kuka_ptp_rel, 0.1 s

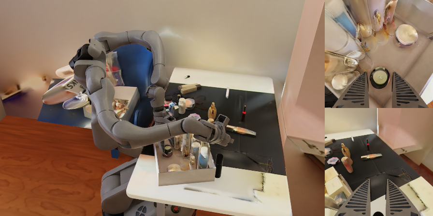R joints -57 -71 -15 -87 38 -38 59, 625 -359 209, 54 54 -64, 70 -71 0, 41. L joints -18 -7 116 -95 -151 29 44, 346 -213 55, 16 -21 -96, -80 -60 0, 67. Camera 123 -1543 1248, 12 82 -56, 99 -14 0

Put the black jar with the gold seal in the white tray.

R: GRIP(42.0)
L: PTP_REL {A1 -0.05, A2 0.04, A3 0.01, A4 0.00, A5 0.04, A6 0.21, A7 -0.12}
L: GRIP(59.9)
